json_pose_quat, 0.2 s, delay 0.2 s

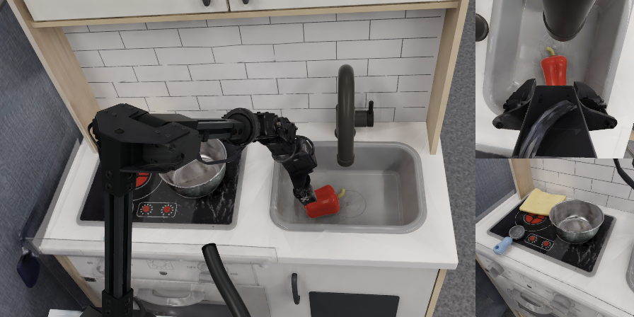R 326 -189 82, 8 -31 -95, -98 -21 -2, 54. Camera -195 -258 794, 61 20 -76, 15 -98 -15
{"arm": {"position": [0.326, -0.189, 0.082], "rotation": [0.095, 0.768, -0.619, 0.131], "gripper": 0.054}}

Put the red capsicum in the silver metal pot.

{"arm": {"position": [0.329, -0.201, 0.070], "rotation": [0.106, 0.760, -0.626, 0.137], "gripper": 0.055}}
